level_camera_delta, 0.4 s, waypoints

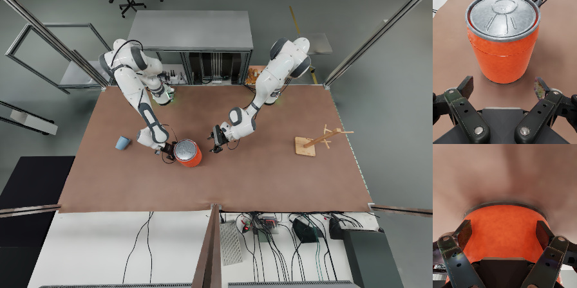R -312 1021 279, 56 82 -12, 21 1 98, 84. L -64 850 295, -75 65 -14, -18 0 98, 84. Camera 1067, -1 94 34, 100 1 0

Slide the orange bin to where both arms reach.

R498500502501500500499 L500500500500499500500
